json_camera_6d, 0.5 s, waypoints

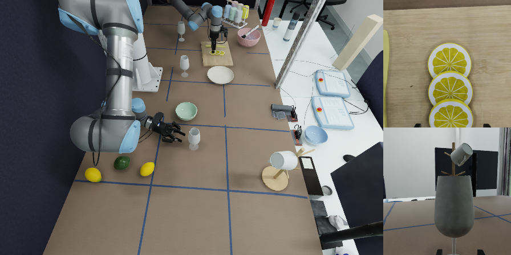R -55 56 1111, 91 41 -12, -41 75 -52, 44. L 174 -642 1618, -1 57 82, -1 82 -57, 74. Camera 1004, 1 -57 -82
{"right": {"position": [-0.055, 0.056, 1.111], "rotation": [0.120, -0.524, -0.843, -0.408, 0.748, -0.523], "gripper": 0.044}, "left": {"position": [0.174, -0.642, 1.618], "rotation": [1.000, 0.011, 0.002, -0.008, 0.821, -0.570], "gripper": 0.074}}

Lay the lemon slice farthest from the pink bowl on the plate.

{"right": {"position": [-0.055, 0.056, 1.111], "rotation": [0.120, -0.524, -0.844, -0.408, 0.749, -0.523], "gripper": 0.044}, "left": {"position": [0.177, -0.629, 1.638], "rotation": [1.000, 0.012, 0.001, -0.009, 0.820, -0.572], "gripper": 0.074}}
